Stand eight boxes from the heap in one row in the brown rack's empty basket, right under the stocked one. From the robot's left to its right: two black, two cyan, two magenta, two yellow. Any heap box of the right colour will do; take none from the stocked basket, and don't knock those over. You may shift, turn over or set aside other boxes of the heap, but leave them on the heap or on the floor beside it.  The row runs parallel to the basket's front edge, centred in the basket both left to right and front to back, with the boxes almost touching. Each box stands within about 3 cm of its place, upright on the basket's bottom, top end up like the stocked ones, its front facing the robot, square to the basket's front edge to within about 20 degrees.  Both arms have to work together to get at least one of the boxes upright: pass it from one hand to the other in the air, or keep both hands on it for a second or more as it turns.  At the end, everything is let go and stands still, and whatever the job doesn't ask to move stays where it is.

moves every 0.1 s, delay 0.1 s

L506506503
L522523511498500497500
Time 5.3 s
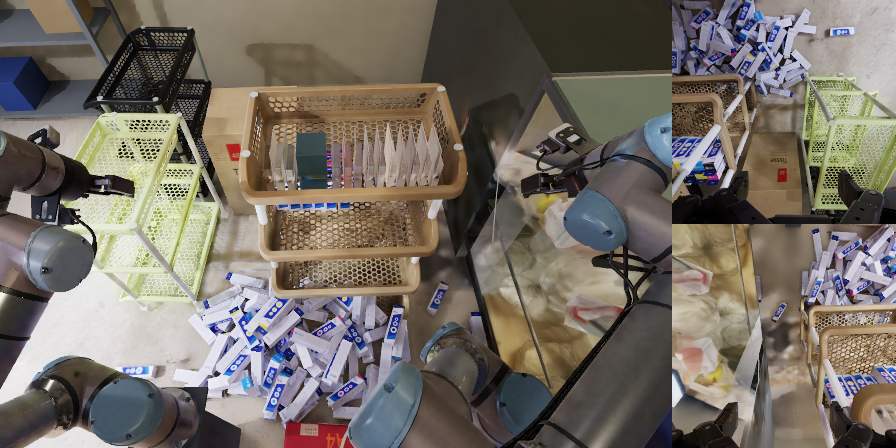C556 R608655375499589545400499500087 L386653373501588548400500502087

L548548519495501495500
L577578525491501492500
L606608521487501491500
L590592514489500492500
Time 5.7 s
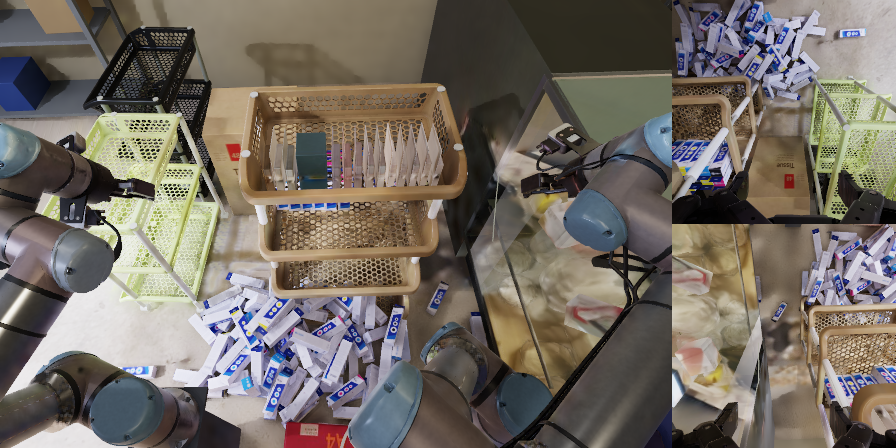C556 R608655375499589545400499500087 L396663377505589545400504502087

L603609500487500493500
L575581495490500495500
L588600480488500495500
L565577481491500497500
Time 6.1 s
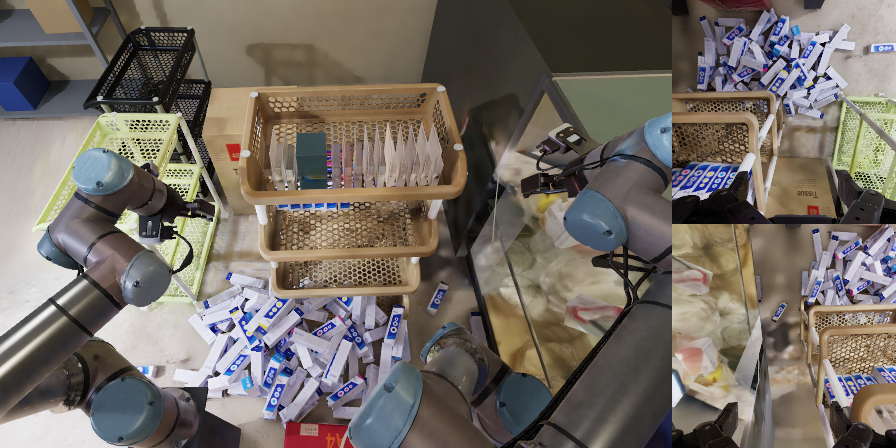C556 R608655375499589545400499500087 L419687378510593535401510502087

L576596465489499497500
L578609448487499499500
L562590454489499499500
L557595443488499501500
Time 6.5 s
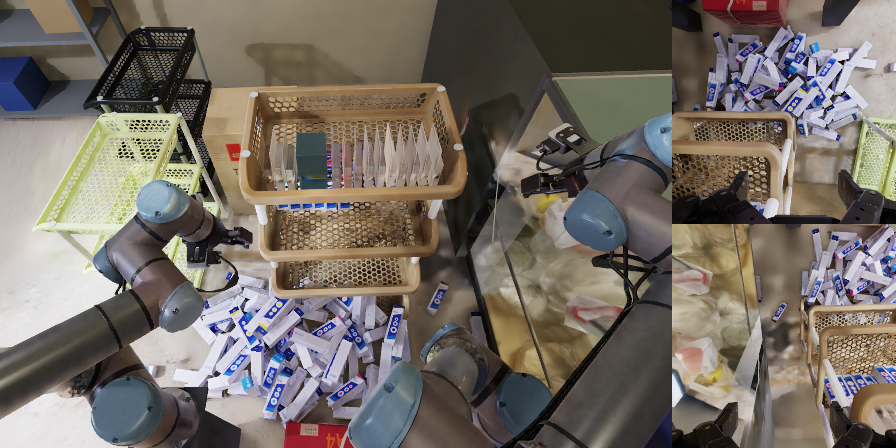C556 R608655375499589545400499500087 L438709370512596526401513500087

L546589438489498502500
L536582438490498502500
L525566447492498502500
L515544463495499502500
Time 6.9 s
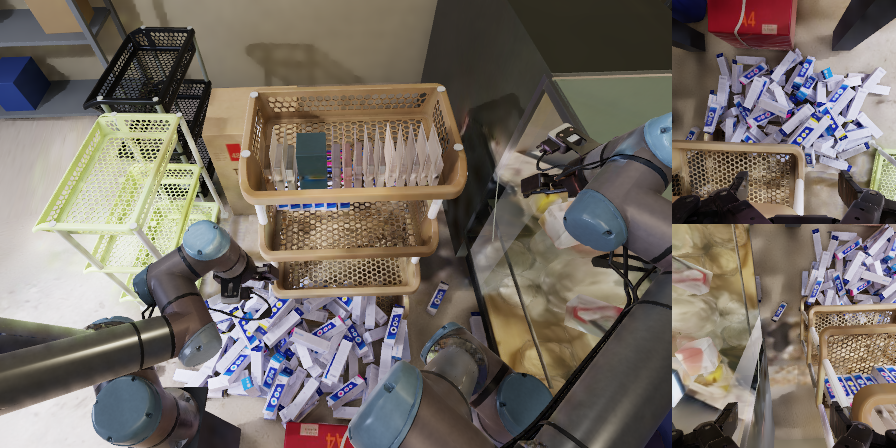C556 R608655375499589545400499500087 L449731356511598517401511498087

L508526478497500501500
L504514488
L502507494
L501503497
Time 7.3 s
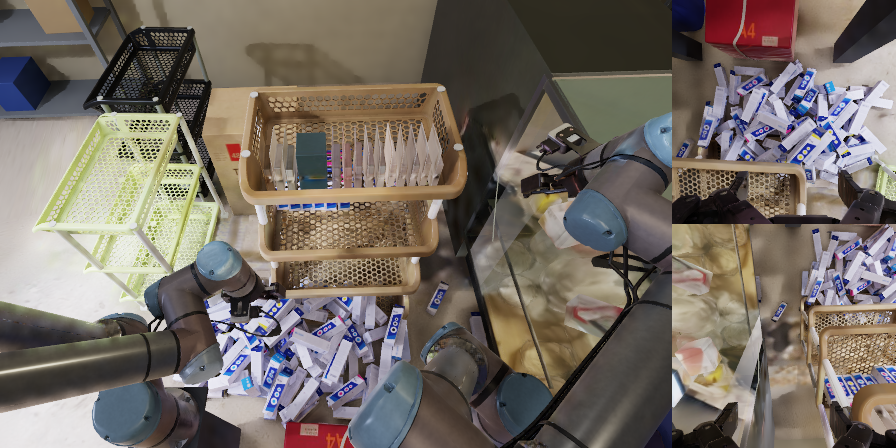C556 R608655375499589545400499500087 L452739349510599514401510497087

hold
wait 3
R497503501
R490511504499499502500
R478525507497499503500
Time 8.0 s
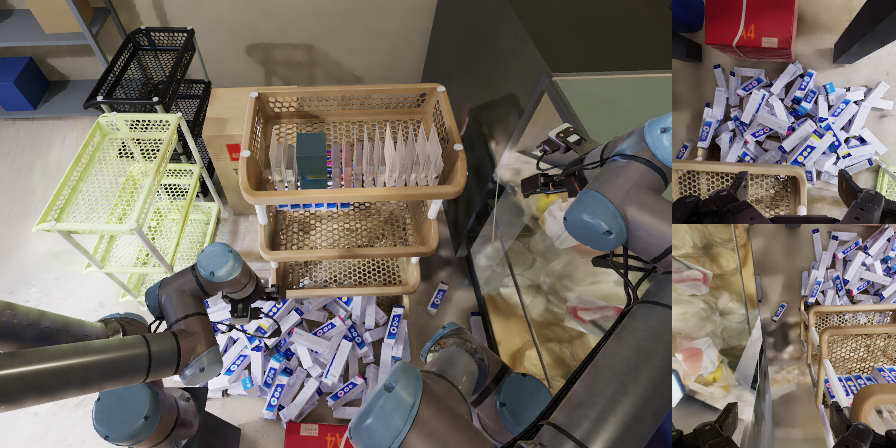C556 R608655375499589545400499500087 L452740348510599514401510497087

R463541510495498505500
R445558511493498506500
R428574509491497507500
R412588503489497507500
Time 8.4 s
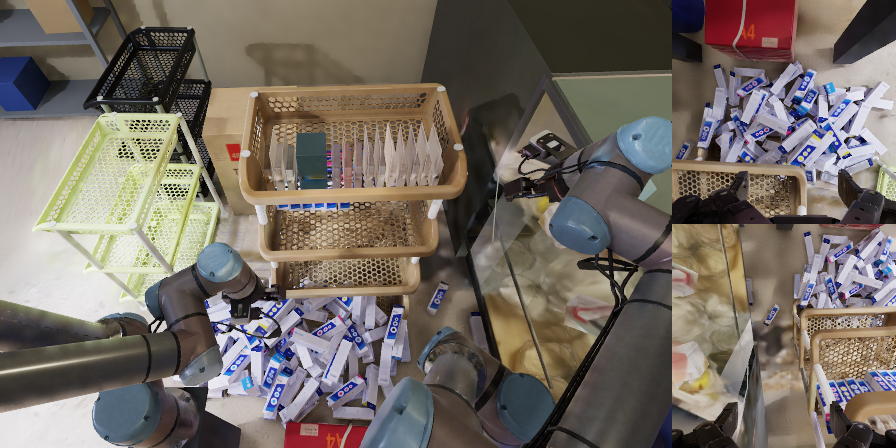C556 R600663377495591542400495499087 L452740348510599514401510497087

R427571499491497506500
R418579490490497505500
R410586477489497504500
R427569479491498503500
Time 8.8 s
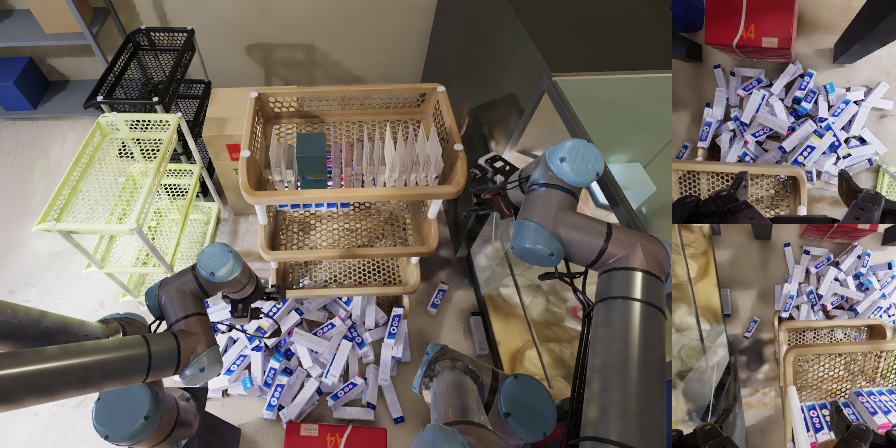C556 R581682378489593535401489497087 L452740348510599514401510497087

R418578466490498502500
R414584452490498501500
R432568458492498500500
R429574445491498499500
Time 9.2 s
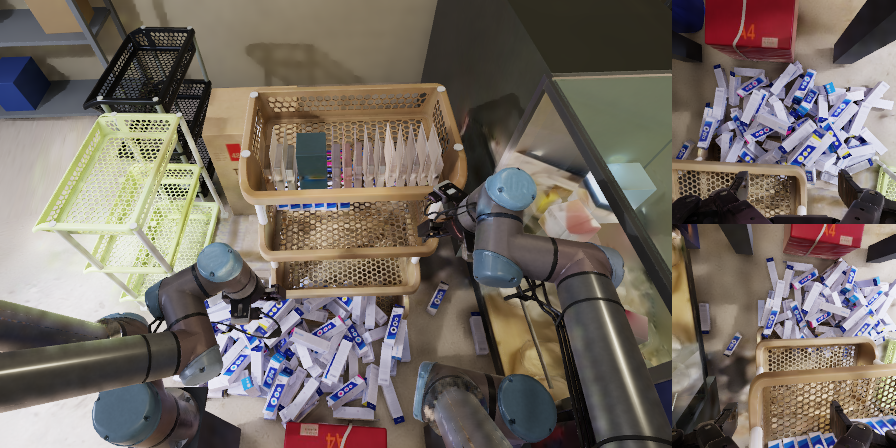C556 R561701372486595526401487497087 L452740348510599514401510497087

R432575434491497498500
R434578422491497497500
R450561436494498498500
R458557434495498497500
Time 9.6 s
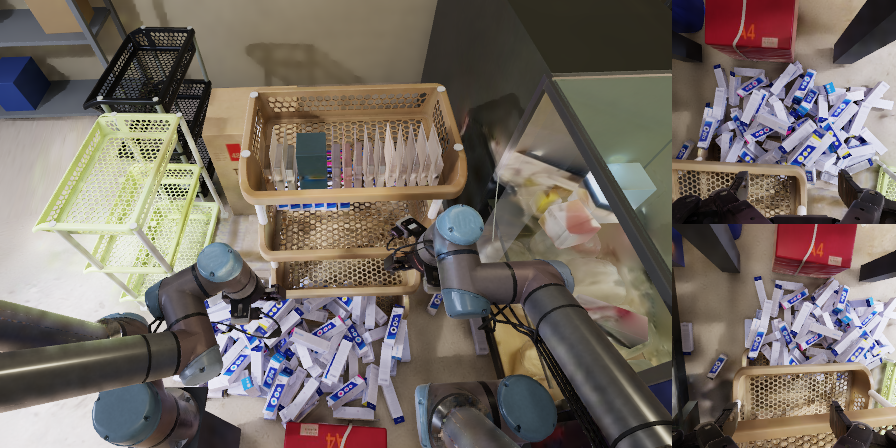C556 R544719358486597519401487495087 L452740348510599514401510497087

R467550437496499497500
R473544442496499497500
R481534452497499498500
R488523467
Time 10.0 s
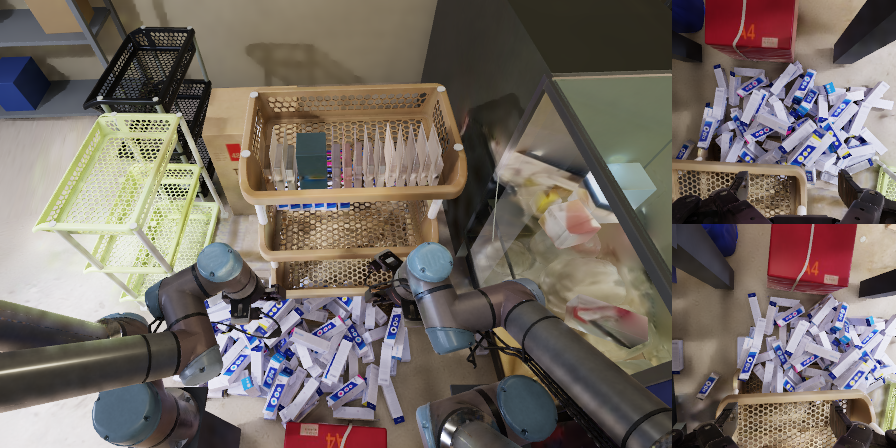C556 R534732343488598515401489495087 L452740348510599514401510497087

R494513480
R497507490
R499503495
R499502498
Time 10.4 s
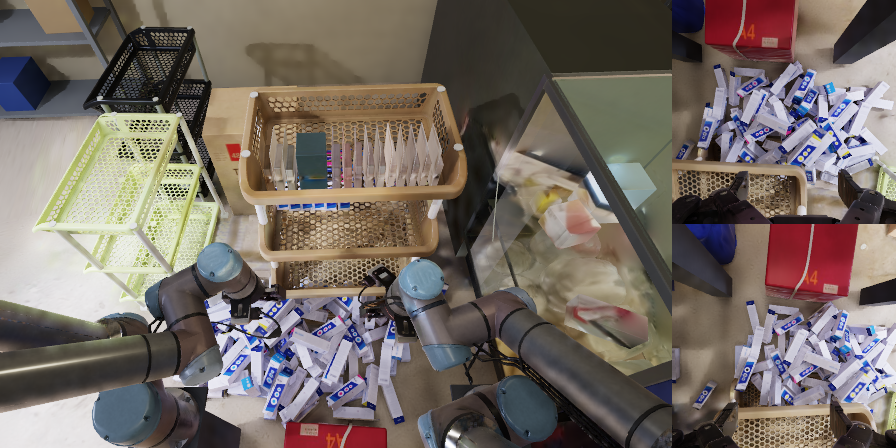C556 R532736337489598513401490494087 L452740348510599514401510497087

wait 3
R499497508499501502500
R499490527498502508500
R501482548497503514500
R503478554497504516500
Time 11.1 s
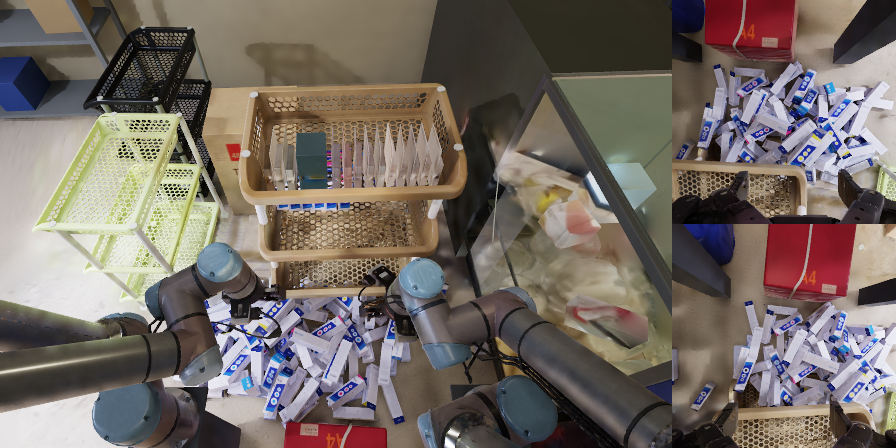C556 R532736339487598513401488495087 L452740348510599514401510497087

R503482545498503513500
R503487531499502509500
R502492518500501505500
R501495509
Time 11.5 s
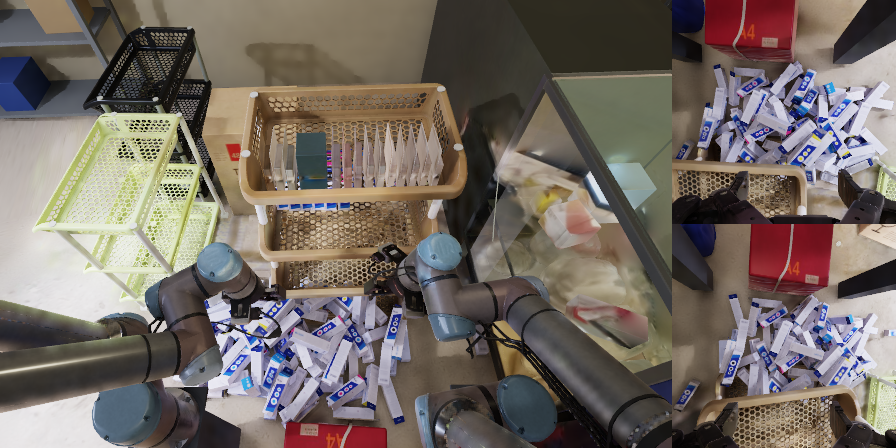C556 R532732349477597511403477498087 L452740348510599514401510497087

R501497505
R500498502
R500499502
R500499501
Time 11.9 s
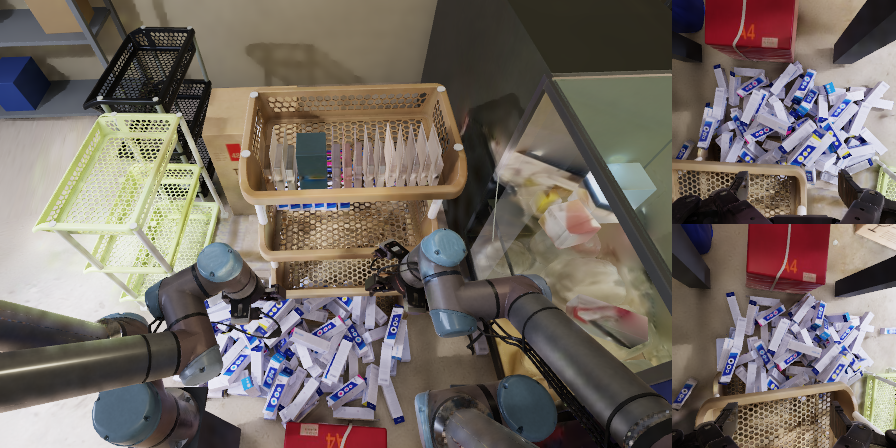C556 R533731351475596512403475498087 L452740348510599514401510497087

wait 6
L501501500
L504504501
L509508502499501501500
L515514503498502501500
L522520504498504502500
L528528505497506502500
L533536505496507503500
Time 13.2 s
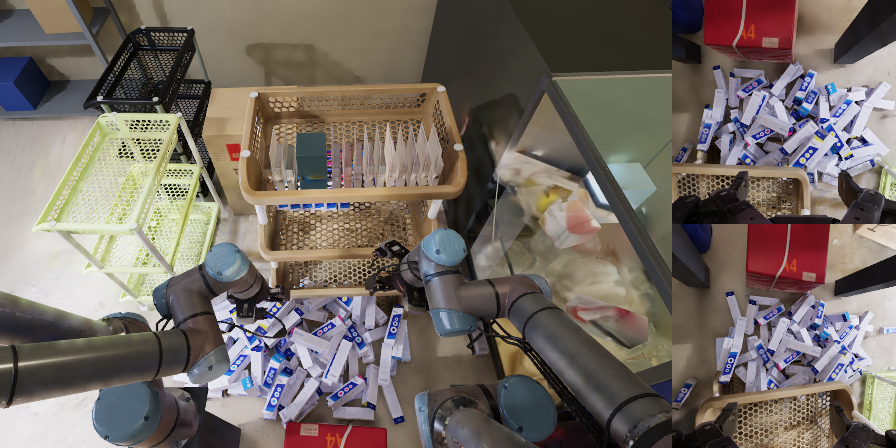C556 R533731351475596512403475498087 L455743349509599513400509498087

L537545505495508503500
L540555504494509503500
L541564502494509503500
L541574500493510503500
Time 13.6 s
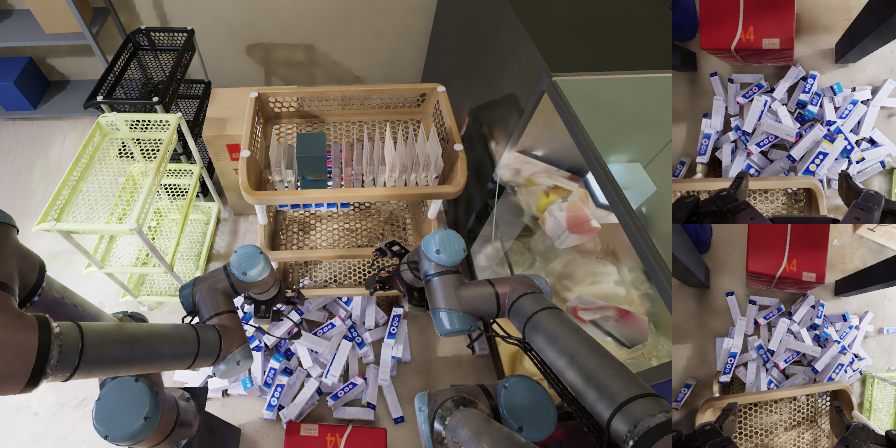C556 R533731351475596512403475498087 L464753350507599508400506504087

L538584497493511504500
L535593494493511504500
L529602490492512504500
L522609485492512504500
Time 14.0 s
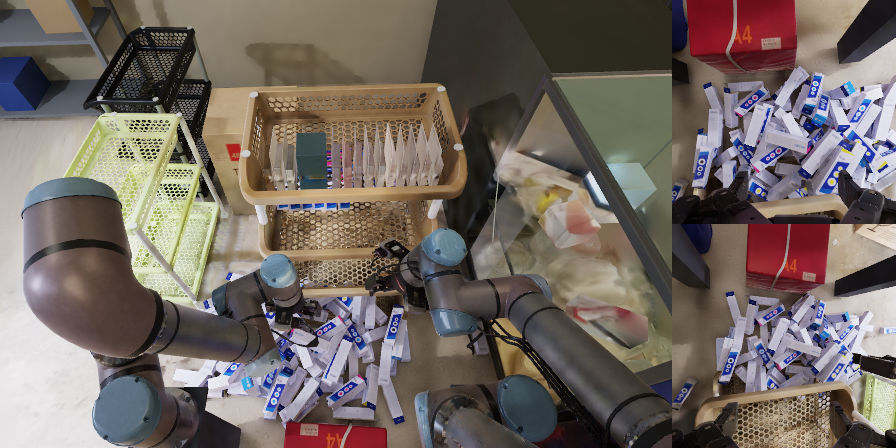C556 R533731351475596512403475498087 L473772349504600502401504513087

L514614481492512504500
L504618476492512503500
L494620471492511503500
L484620467492511503500
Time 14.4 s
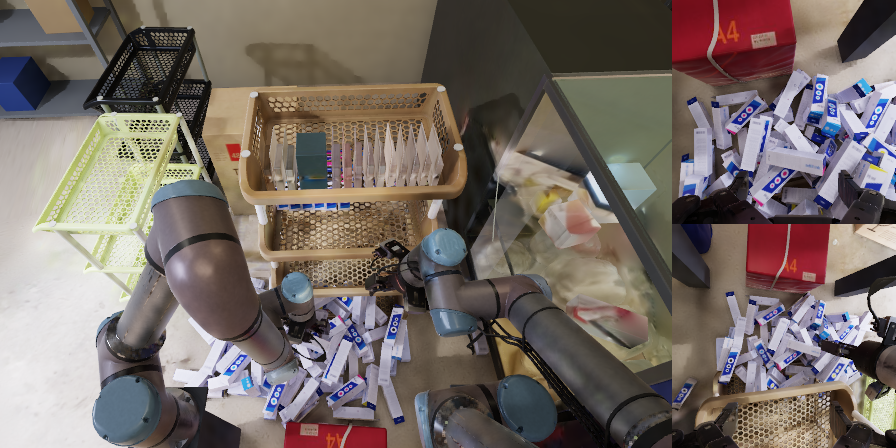C556 R533731351475596512403475498087 L477798345500600495403501522087

L475618464492511503500
L466614461492511503500
L459607459492510503500
L453600458492510503500
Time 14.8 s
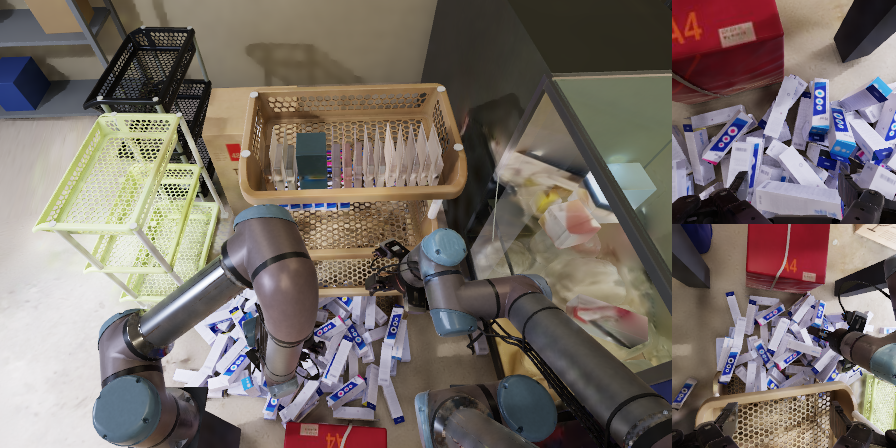C556 R533731351475596512403475498087 L472827337497599489405501531087

L449591458493509503500
L447581459493508502500
L447570462494507502500
L450559465495506501500
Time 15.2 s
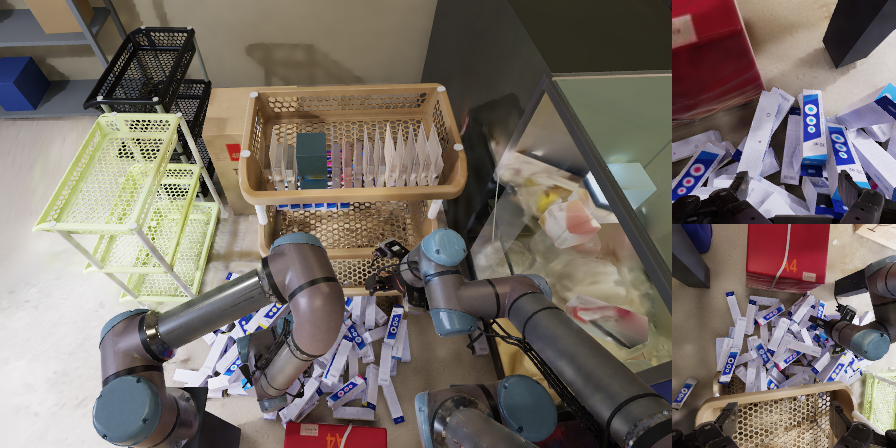C556 R533731351475596512403475498087 L461849328493598483407500538087

L455549470495505501500
L463538475496504501500
L473527482497503501500
L482517488
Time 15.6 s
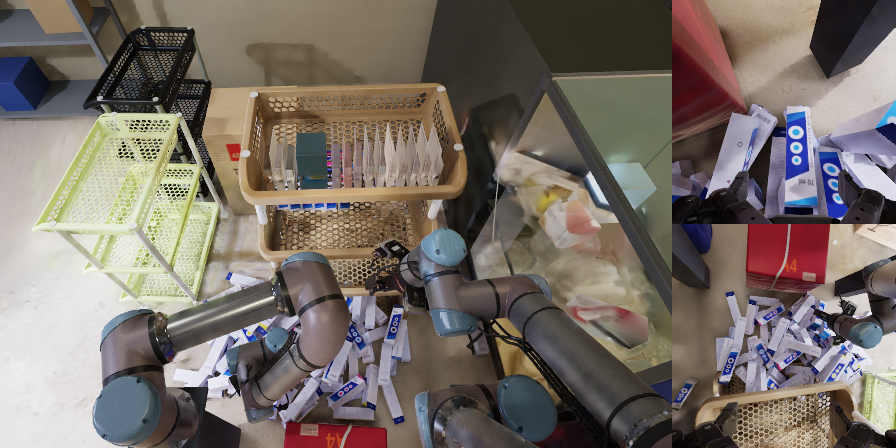C556 R533731351475596512403475498087 L450862321492598480409501542087

L490509493
L495505496
L497502498
L499501499
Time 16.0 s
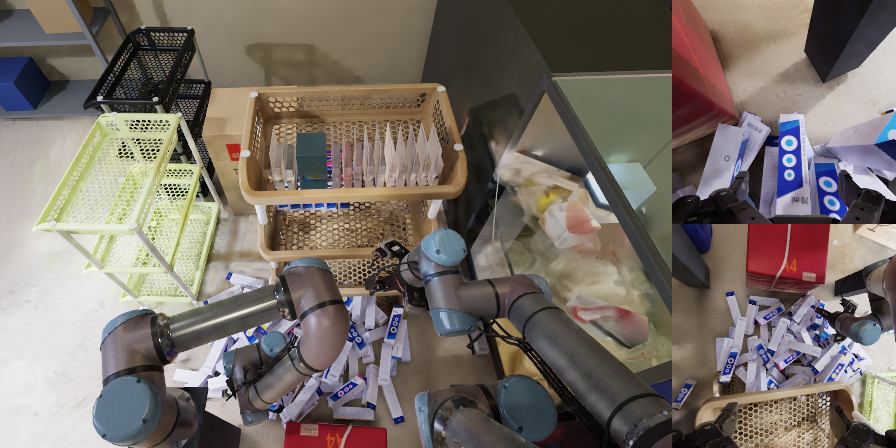C556 R533731351475596512403475498087 L446865319491597479410501543087

hold
hold
L499506499500501500477
L498512498501501500477
L497518497501501500477
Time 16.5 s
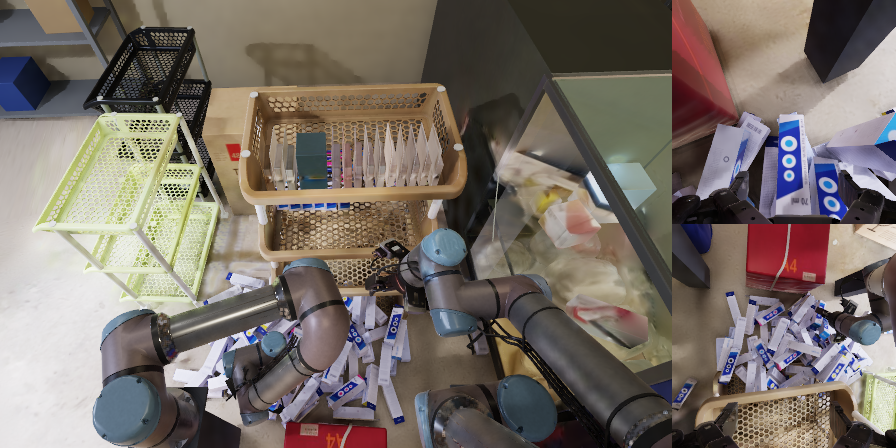C556 R533731351475596512403475498087 L446865319491597479410501543087

L497522497
L496524497501501500490
L496524497
L497519497
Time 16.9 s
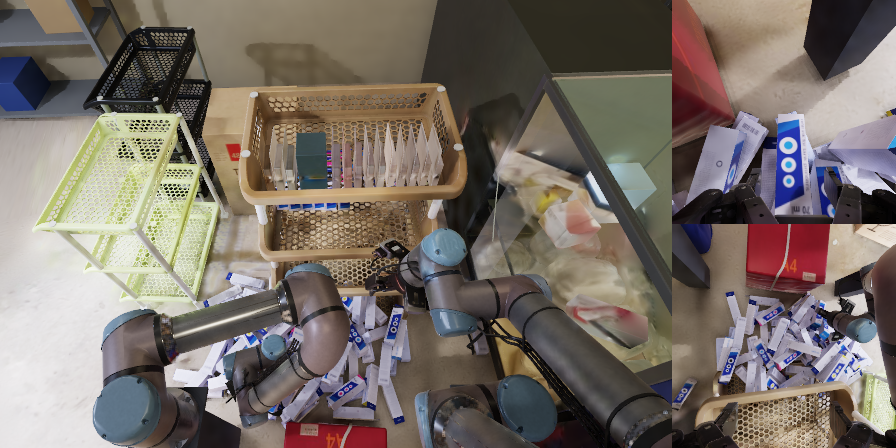C556 R533731351475596512403475498087 L445870318491597479410501544064

L497519497
L498519496
L498520496
L498519496
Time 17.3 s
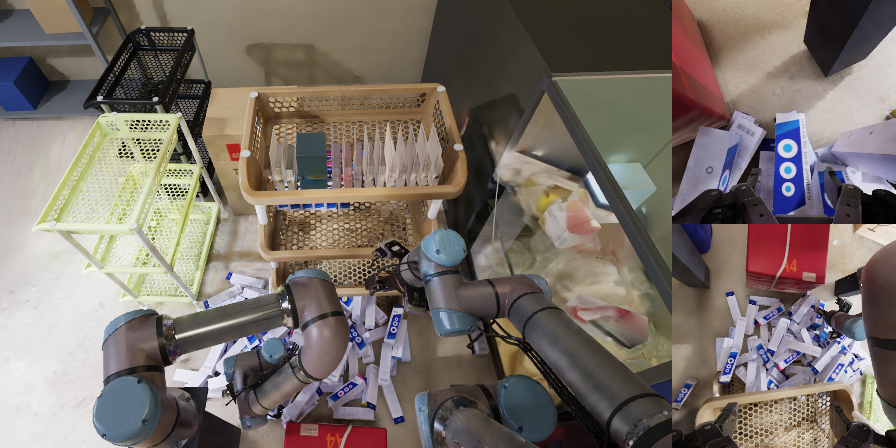C556 R533731351475596512403475498087 L445875317491597480410501544064

L498517496
L498513497500500501460
L499509498500500501460
L499506499500500501460
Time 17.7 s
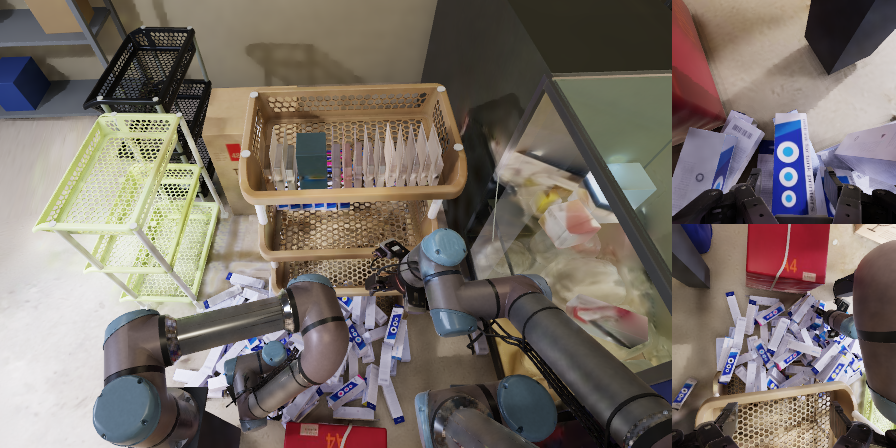C556 R533731351475596512403475498087 L445879317490597480410500544064

L499504499
L499502499500500500460
L499502499500500500460
L499500500500500500460
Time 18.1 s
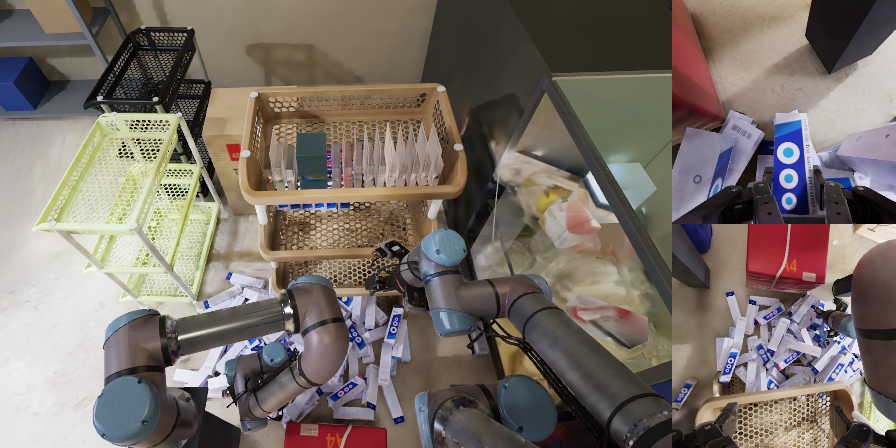C556 R533731351475596512403475498087 L445880317490597480410500544040

L499500500500500500460
L499494499
L499488498
L499483497
L500483497
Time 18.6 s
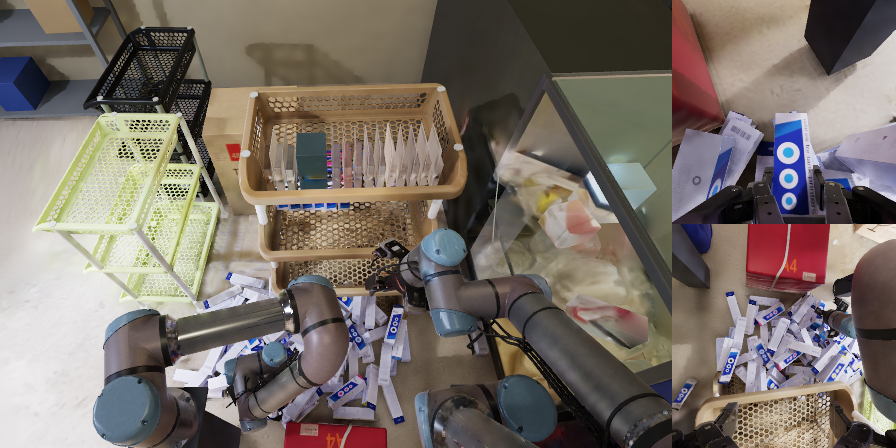C556 R533731351475596512403475498087 L444879316490597480410500544040

L501482494
L501482492
L501481489
L501481487
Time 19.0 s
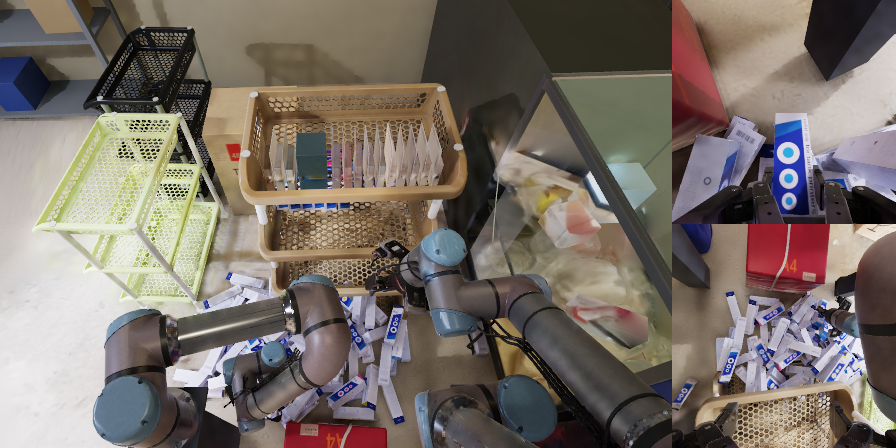C556 R533731351475596512403475498087 L444875315490597480410500544040

L501481485
L501481484
L502481483
L502481482
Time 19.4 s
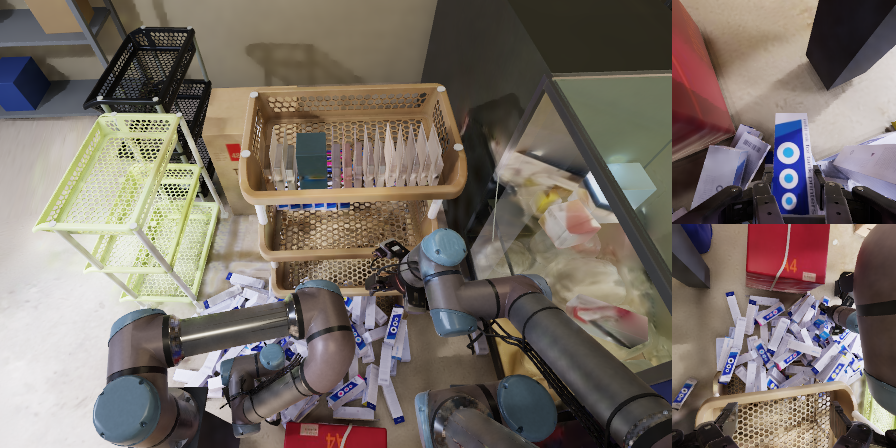C556 R533731351475596512403475498087 L444870312490597480410500544040

L502482482
L502482483
L501487487
L501491492
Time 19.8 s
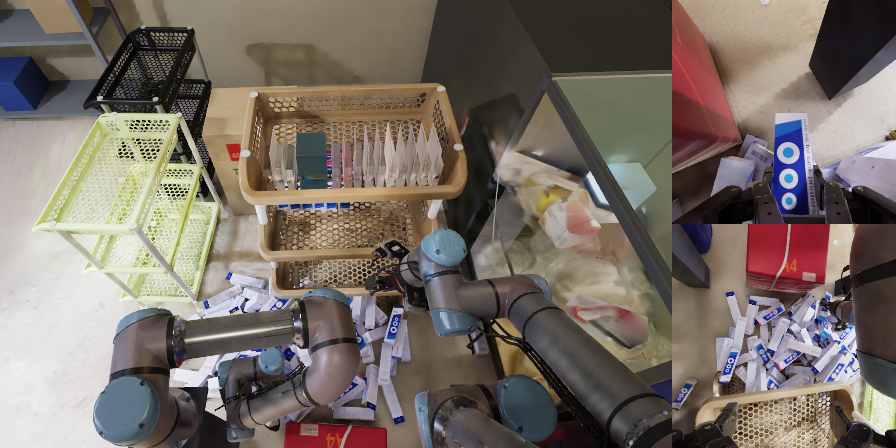C556 R533731351475596512403475498087 L444866307490597480410500544040

L500495495
L500497498
L500498499
hold
